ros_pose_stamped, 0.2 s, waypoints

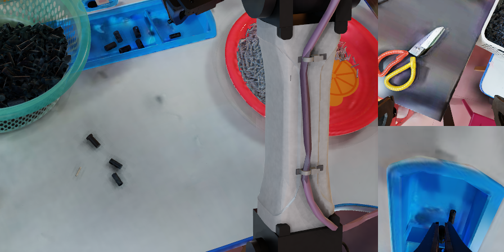R 363 -474 16, 5 -4 -100, -97 25 -6, 5. L 270 271 312, 47 0 -88, 1 -100 1, 90. Camera -16 97 765, 27 -49 -83, -74 -66 15
right_pose: {position: {x: 0.3630, y: -0.4741, z: 0.0158}, orientation: {x: -0.613, y: 0.789, z: -0.034, w: 0.007}}
right_gripper: {position: 0.0051}
left_pose: {position: {x: 0.2701, y: 0.2714, z: 0.3116}, orientation: {x: 0.970, y: 0.006, z: 0.245, w: 0.003}}
left_gripper: {position: 0.0896}

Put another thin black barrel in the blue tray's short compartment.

right_pose: {position: {x: 0.3716, y: -0.4800, z: -0.0006}, orientation: {x: -0.623, y: 0.781, z: -0.046, w: 0.016}}
right_gripper: {position: 0.0006}
left_pose: {position: {x: 0.2700, y: 0.2713, z: 0.3117}, orientation: {x: 0.970, y: 0.006, z: 0.245, w: 0.003}}
